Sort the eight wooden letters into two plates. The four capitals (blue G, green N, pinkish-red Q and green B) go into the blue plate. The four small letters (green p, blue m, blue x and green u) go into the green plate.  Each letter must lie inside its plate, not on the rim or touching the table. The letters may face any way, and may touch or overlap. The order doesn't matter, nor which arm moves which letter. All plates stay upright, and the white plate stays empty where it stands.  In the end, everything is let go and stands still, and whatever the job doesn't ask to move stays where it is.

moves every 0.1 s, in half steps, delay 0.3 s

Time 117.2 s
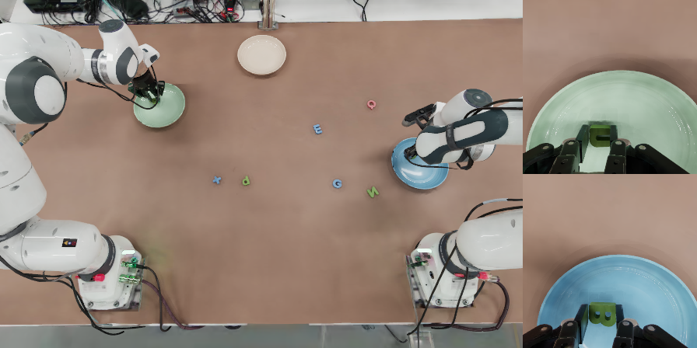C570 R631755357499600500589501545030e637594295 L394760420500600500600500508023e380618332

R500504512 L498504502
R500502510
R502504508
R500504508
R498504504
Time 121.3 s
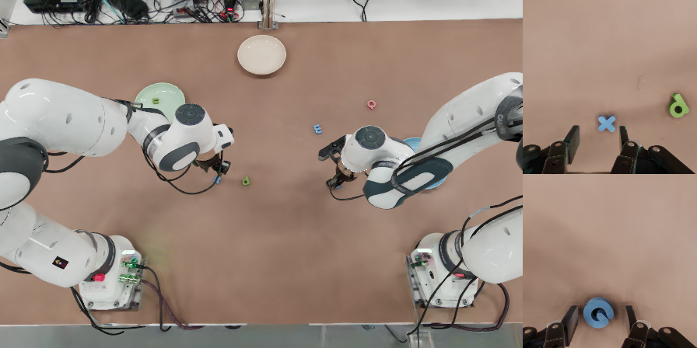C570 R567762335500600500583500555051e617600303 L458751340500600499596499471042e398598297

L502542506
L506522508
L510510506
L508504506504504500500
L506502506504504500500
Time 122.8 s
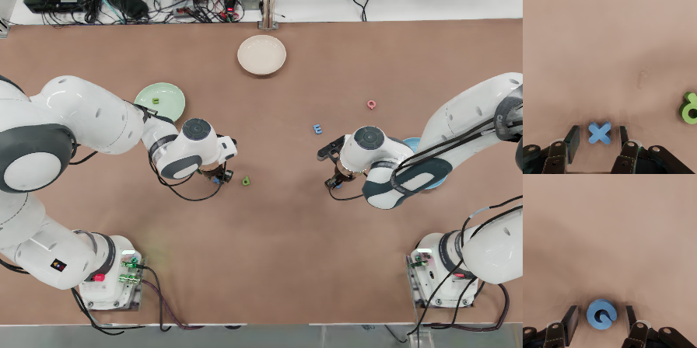C570 R566762335500600500583500555051e617600303 L458762338500600500595500469042e403603305

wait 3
R502502498498498500460 L500500500500500500460
R504502498498498500460 L500502500500500500460
R504502498498498500460 L500502500500500500460
R504502498498498500463 L500502500500500500474
R504502498498500500469 L500502500500500500477
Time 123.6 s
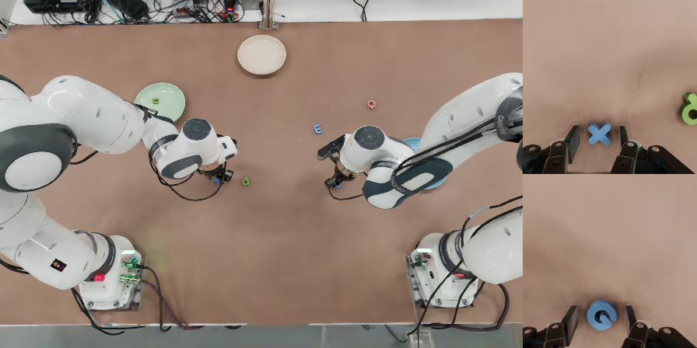C570 R566762335500600500583500555044e617600303 L458762339500600500595500469034e403603305

R504502498498498500469 L500502500500500500477
R502492498498498500469 L500492500500500500477
R502482498 L500482500
R502462498 L500460500
R500440498 L498438498
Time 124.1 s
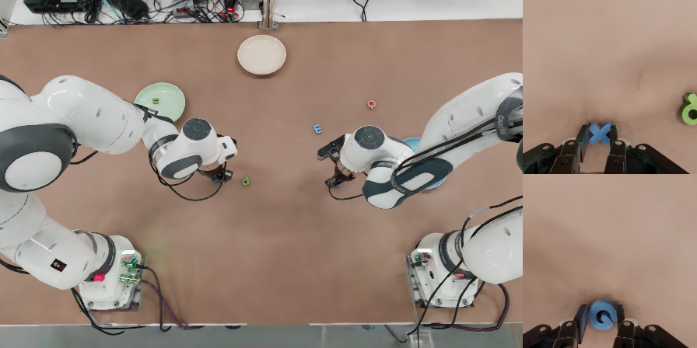C570 R566762335500600500583500555032e617600303 L458762339500600500595500469023e403603305

R500432498 L496426496
R504430498 L492418494
R506450498 L488432494
R504468498 L484452490
R502486498 L482470486
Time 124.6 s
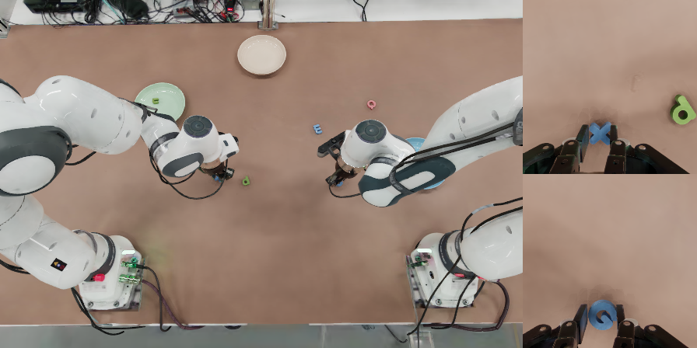C570 R565756335500600498583501556032e620597298 L460758340500600501595500469023e402601303

R498494496 L480482482
R496498498 L480486482
R494496498 L482486482
R492496500 L484484486
R494496500 L488484492
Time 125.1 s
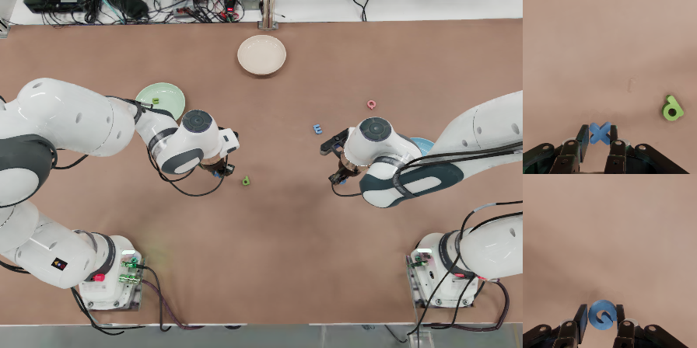C570 R567751335501600500583499556032e623595291 L460753340500600502595501469023e399598299

R494496502 L492486496
R496496502 L498492498
R496498504
R498498502 L504504500
L504506502
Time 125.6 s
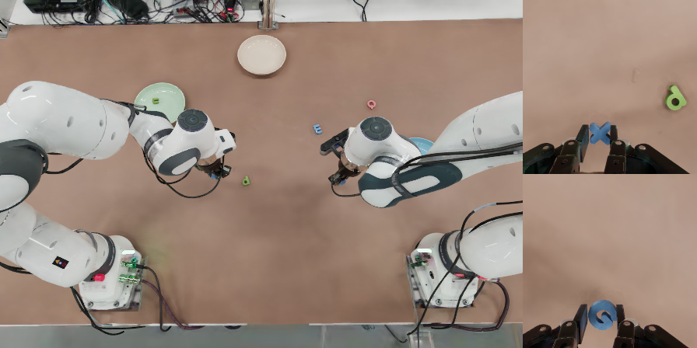C570 R566751334500600499583501556032e623595291 L458751339500600500595500469023e398597296

L504506502
L504506502
L504506502
L504506502
L504506502
L504506502
R516492506500514500490 L492498514
R534484512500528500490 L480490528
R582474526502544498490 L448478564
R626468537502554496490 L417466594
R668472545502564496490 L389466623
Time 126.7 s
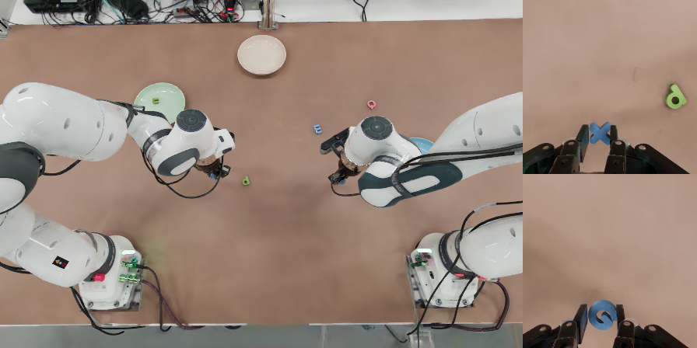C570 R566750335499600499585501553032e623594290 L457750339500600500595500469023e397597295

R690478551502570496490 L373466637
R700486551502574496490 L369474639
R698496547500576496490 L371480635
R692502545500578498490 L375488633
R684504545498580498490 L379494635500504502490
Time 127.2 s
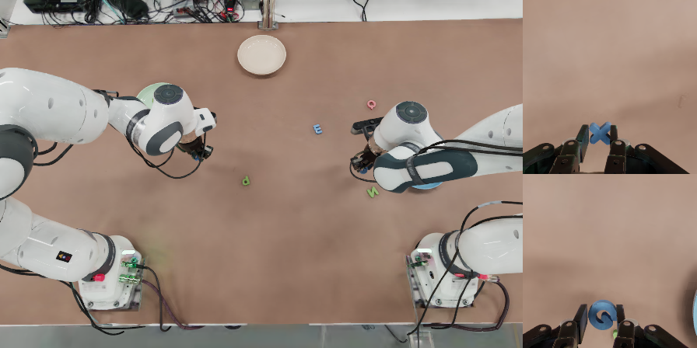C570 R589746344499600500598501519032e629592282 L441748357500600499595499469023e392596298

R676508547500578498490 L381504637
R672512549500576498490 L381510643
R652530543500568498490 L383518643
R632548541498560498490 L383522641
R584572530496542498490 L397536625
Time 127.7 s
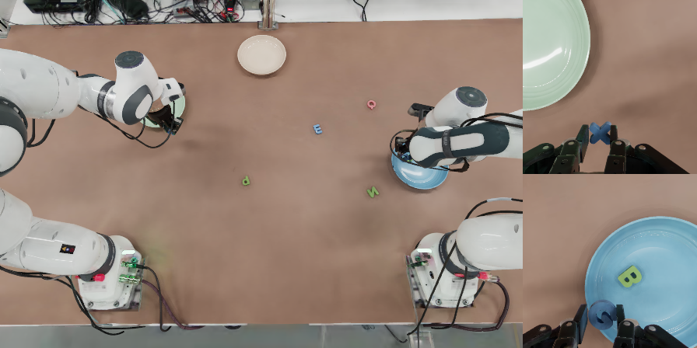C570 R621746353499600500597501476032e634591281 L418745378501600500595500469023e386597303

R546594522494526498490 L409548611
R516594514494514498490 L442564578
R502586508492508500490 L468576550
R500564506494506500490 L486568530
R502542508494504498490 L494556522502504504490
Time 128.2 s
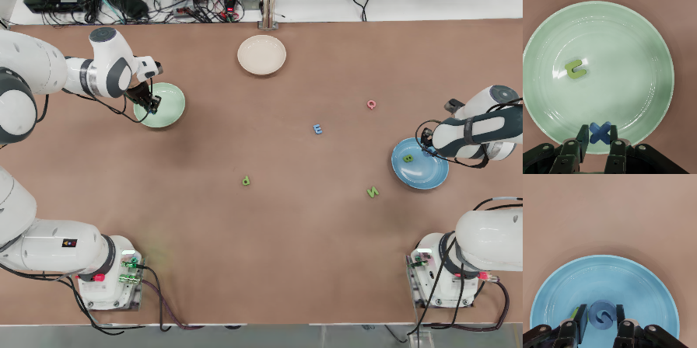C570 R644751359500600503584502445032e640592290 L396749402502600500595498469023e380605317

R504528508 L494532518504506504490
R504520506 L492514518504506506490
R502518502 L490502516504504506490
R500520500 L490498516504504506490
R500518500 L490498514504504506490
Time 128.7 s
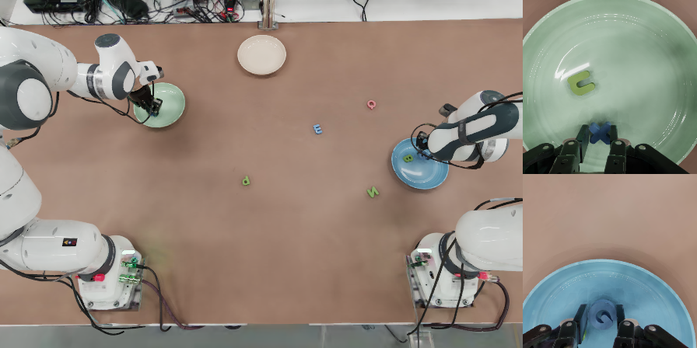C570 R644758360499600501582501443032e642595300 L394760405502600498595497470023e380612326

R500516500 L490498512504504506490
R500512502 L490500512504504506490
R500506502 L492500508
L496502504
hold
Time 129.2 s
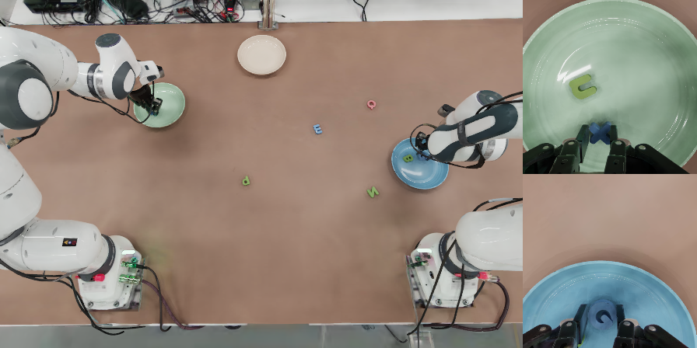C570 R644759360500600500582500443032e643596302 L394760406502600499595498468023e380612326

hold
L504502500
hold
hold
hold
